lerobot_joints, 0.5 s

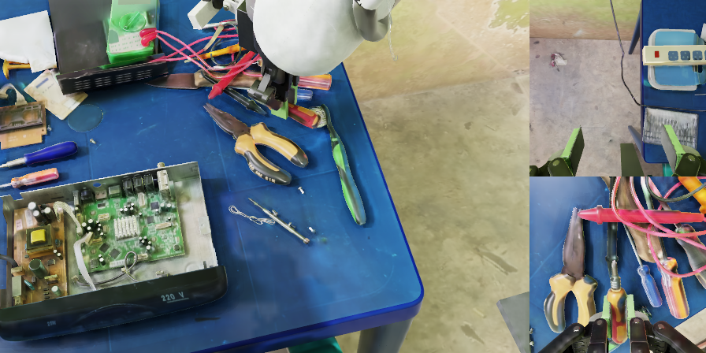R joints 27 17 5 -141 -5 158 -7, 408 -217 38, 1 0 -100, 69 -72 1, 18. L joints 5 -62 7 -160 1 125 9, 350 530 400, 47 -2 -88, 0 -100 3, 87. Camera -109 -53 709, 52 -14 -85, -27 -96 -1
{"right_j1.pos": 26.8, "right_j2.pos": 17.0, "right_j3.pos": 5.0, "right_j4.pos": -140.8, "right_j5.pos": -5.3, "right_j6.pos": 157.5, "right_j7.pos": -6.5, "right_grip.pos": 20, "left_j1.pos": 4.6, "left_j2.pos": -62.1, "left_j3.pos": 6.7, "left_j4.pos": -160.0, "left_j5.pos": 0.6, "left_j6.pos": 125.2, "left_j7.pos": 9.3, "left_grip.pos": 100}

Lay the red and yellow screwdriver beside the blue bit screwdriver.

{"right_j1.pos": 26.0, "right_j2.pos": 12.6, "right_j3.pos": 6.2, "right_j4.pos": -141.8, "right_j5.pos": -3.7, "right_j6.pos": 153.9, "right_j7.pos": -7.6, "right_grip.pos": 0, "left_j1.pos": 4.6, "left_j2.pos": -62.1, "left_j3.pos": 6.7, "left_j4.pos": -160.0, "left_j5.pos": 0.6, "left_j6.pos": 125.2, "left_j7.pos": 9.3, "left_grip.pos": 100}
